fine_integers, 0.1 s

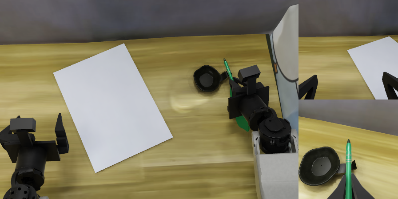R 564 -211 47, 85 23 -48, 27 -96 1, 7. L 448 256 134, 94 1 -35, 1 -100 -1, 89. Camera 158 20 952, 38 -1 -93, -3 -100 0
56400,-21098,4727,-25677,-3656,-15334,723,44837,25627,13410,-25698,-27,-17786,8904

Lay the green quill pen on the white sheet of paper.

55750,-17447,7232,-25131,-4251,-15424,0,44837,25626,13409,-25698,-27,-17786,8904
